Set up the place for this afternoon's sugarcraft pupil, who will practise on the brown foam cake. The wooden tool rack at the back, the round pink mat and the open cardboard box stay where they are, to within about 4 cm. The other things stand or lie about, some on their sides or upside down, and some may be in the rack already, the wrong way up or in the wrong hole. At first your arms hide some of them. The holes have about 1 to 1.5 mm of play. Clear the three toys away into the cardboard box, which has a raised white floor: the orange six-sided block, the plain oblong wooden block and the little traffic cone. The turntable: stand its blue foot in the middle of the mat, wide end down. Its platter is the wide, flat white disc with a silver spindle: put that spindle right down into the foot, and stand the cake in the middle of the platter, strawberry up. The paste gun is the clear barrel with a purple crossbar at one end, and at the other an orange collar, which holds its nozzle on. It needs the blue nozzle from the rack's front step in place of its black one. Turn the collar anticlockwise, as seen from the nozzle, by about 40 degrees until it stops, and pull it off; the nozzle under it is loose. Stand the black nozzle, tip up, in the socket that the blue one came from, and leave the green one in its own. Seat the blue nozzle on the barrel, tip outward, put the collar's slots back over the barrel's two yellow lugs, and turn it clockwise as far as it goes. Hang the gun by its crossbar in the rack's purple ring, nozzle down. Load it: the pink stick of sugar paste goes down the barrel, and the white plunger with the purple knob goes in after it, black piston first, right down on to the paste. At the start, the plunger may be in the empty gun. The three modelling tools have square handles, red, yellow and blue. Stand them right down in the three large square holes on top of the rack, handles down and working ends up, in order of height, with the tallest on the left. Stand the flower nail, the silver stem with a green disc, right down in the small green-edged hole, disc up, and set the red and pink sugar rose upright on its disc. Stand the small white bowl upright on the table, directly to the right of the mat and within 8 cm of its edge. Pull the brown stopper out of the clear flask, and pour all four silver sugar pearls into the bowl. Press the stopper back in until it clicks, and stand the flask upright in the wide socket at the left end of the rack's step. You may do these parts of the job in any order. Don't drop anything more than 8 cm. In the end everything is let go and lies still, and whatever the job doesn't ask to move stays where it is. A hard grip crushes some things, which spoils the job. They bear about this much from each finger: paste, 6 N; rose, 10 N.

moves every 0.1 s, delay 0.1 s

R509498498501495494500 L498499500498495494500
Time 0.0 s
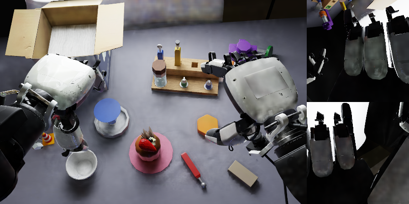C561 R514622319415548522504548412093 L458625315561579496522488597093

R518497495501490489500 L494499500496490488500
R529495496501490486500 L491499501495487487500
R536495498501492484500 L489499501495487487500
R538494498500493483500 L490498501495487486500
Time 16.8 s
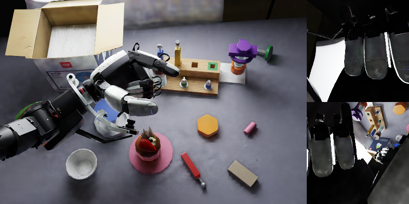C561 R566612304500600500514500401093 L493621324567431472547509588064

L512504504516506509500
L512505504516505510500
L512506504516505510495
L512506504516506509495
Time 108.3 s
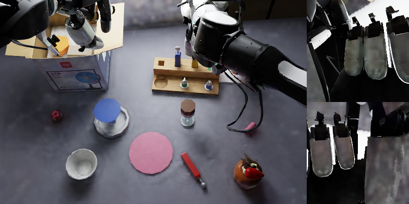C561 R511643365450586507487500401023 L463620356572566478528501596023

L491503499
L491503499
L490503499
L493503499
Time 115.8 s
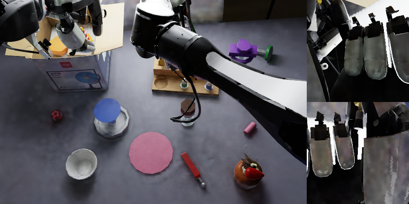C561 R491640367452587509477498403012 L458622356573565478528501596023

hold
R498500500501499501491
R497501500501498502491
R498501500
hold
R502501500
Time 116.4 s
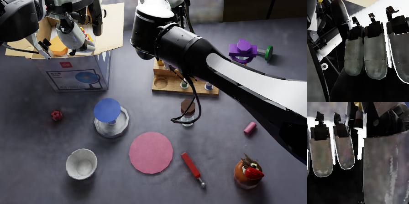C561 R489641367451587510479499402012 L458622356573565478528501596023

hold
hold
hold
hold
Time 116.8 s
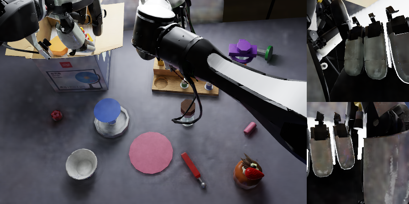C561 R490641367451587510479499402012 L458622356573565478528501596023

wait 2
R500501500501499500491
R499503500
R499504501
R500504502
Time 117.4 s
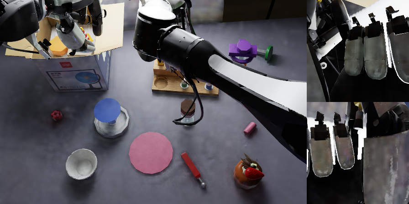C561 R490641367450586510480499402012 L458622356573565478528501596023

R499504503
R499505502
R498506501
R498505500
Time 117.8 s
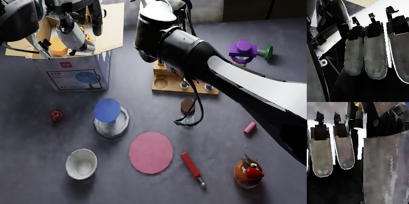C561 R490643368450586510479499402012 L458622356573565478528501596023

R499503500
hold
R498500501
hold
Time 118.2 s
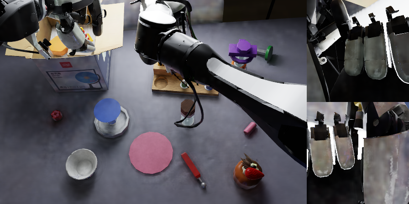C561 R490644368451586510479499402012 L458622356573565478528501596023

hold
hold
hold
R499504500
R500510500
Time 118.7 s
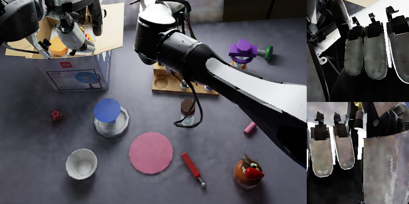C561 R490644368451586510479499402012 L458622356573565478528501596023

R500514500
R500515499
R500512499
R500510499
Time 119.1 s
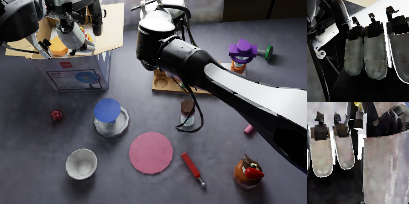C561 R490649368451586510480500402012 L458622356573565478528501596023

R500505500499500500520
R500503499499500500520
R500501500500500500514
R500501499500500500510
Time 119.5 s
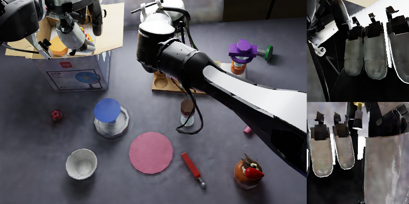C561 R489650368451586510480500402018 L458622356573565478528501596023

R500502498499500500507
R501502499499500500506
R501501500500500500505
hold
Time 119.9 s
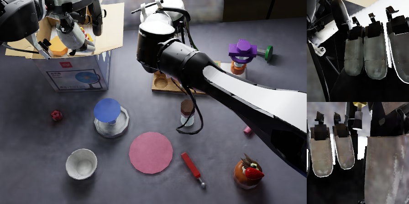C561 R489650368451586510480500402022 L458622356573565478528501596023

R501496499 L506504487
R500491499 L511509474
R500488500 L514513465
R500490502 L510509476501503502500
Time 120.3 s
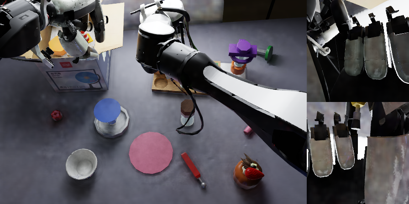C561 R489650368451586509481499402022 L460624350575563480526501597023

R501488502 L511508477501503502500
R501485501 L514510473
R501482501 L515513466501503502500
R501486502 L510509477501503502500
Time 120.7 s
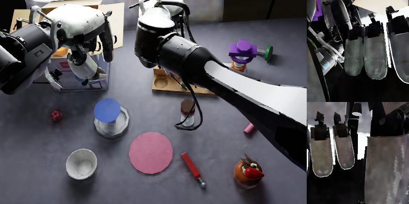C561 R489645368451587509481499402022 L465627341575563479526501597023

R501493501 L511509478501507502500
R501498501 L514511474501509502500
L518514467501511501500
L521514467501513501500
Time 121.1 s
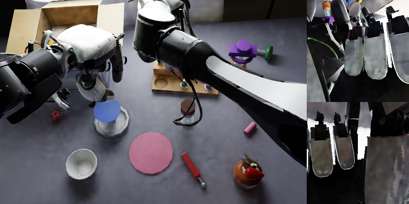C561 R489643368450586510481500402022 L469631331571565474534500594023

L522514468501514502500
L521514471501513501500
L522515471501514501500
L521517472501516502500
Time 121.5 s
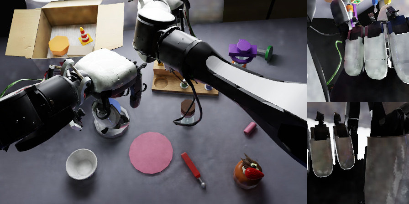C561 R489643368450586510481500402022 L476637320565566463549500587023

L520514476501514502500
L523515477501515501500
L525518477501516501500
L520515481500512501500
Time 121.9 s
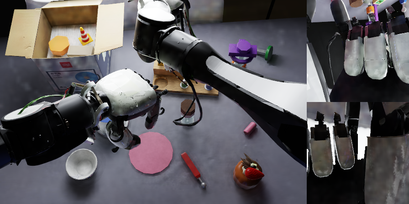C561 R489643368450586510481500402022 L483643311556569453565500576023

L522515483501513501500
L524518483501516501500
L519515487500513501500
L521517491500512501500
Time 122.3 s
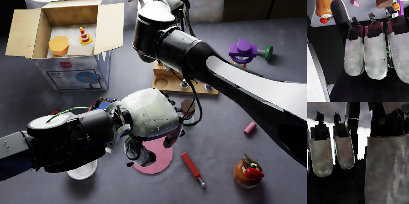C561 R489643368450586510481500402022 L491649304545569444578500563023

L522520494502513502500
L521520495501511502500
L520517496500506500500
L517515501
